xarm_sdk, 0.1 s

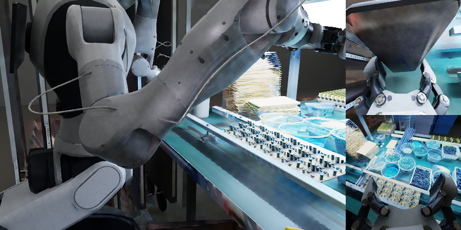R 454 -448 326, 90 36 -24, 37 -93 0, 126. L 416 294 107, 83 7 -55, 0 -99 -11, 86. Camera -72 -983 334, 32 92 -23, 94 -33 0
right.set_servo_cartesian([454.4, -447.5, 325.9, -179.2, -76.3, 20.8])
right.set_gripper_position(850)
left.set_servo_cartesian([416.3, 293.7, 106.5, -168.3, -55.8, -9.5])
left.set_gripper_position(579)

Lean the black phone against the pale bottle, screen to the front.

left.set_servo_cartesian([422.5, 297.5, 104.2, -163.4, -58.1, -16.0])
left.set_gripper_position(306)
